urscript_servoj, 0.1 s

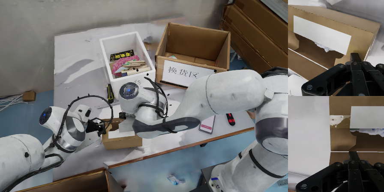R joints 29 4 20 -131 -15 140 68, 379 8 185, 17 -3 -99, 15 99 0, 0. L joints -33 -12 8 -159 -52 153 15, 361 167 153, 6 -47 -88, -7 88 -47, 0. Camera -38 62 1032, 53 -15 -84, -27 -96 0
servoj([0.5017, 0.0731, 0.3488, -2.2911, -0.2695, 2.4424, 1.1783]) # right
rq_move(254) # right
servoj([-0.5755, -0.2176, 0.1335, -2.7809, -0.9128, 2.6654, 0.2602]) # left
rq_move(255) # left

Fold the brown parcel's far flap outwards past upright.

servoj([0.4490, 0.1985, 0.3433, -2.1388, -0.1216, 2.3467, 0.9929]) # right
rq_move(255) # right
servoj([-0.5752, -0.1764, 0.1278, -2.7780, -0.8968, 2.6766, 0.2543]) # left
rq_move(254) # left
